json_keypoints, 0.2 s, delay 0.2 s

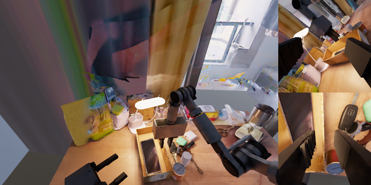R 525 -135 93, -1 3 -100, 17 -99 -3, 32. L 374 76 173, 62 -79 5, -45 -40 -80, 72. Base. Camera 123 1 688, 82 -1 -57, 0 -100 0
{"right": {"points": [526.3, -137.8, 212.9, 521.0, -109.0, 93.7, 529.6, -160.0, 92.2]}, "left": {"points": [300.1, 170.9, 167.7, 353.0, 58.0, 136.7, 394.7, 94.8, 209.7]}, "base": [0.0, 0.0, 0.000]}

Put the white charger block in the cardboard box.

{"right": {"points": [527.3, -141.1, 233.2, 522.4, -112.3, 114.0, 531.0, -163.1, 112.5]}, "left": {"points": [300.2, 170.9, 167.9, 353.0, 58.0, 136.8, 394.8, 94.8, 209.7]}}
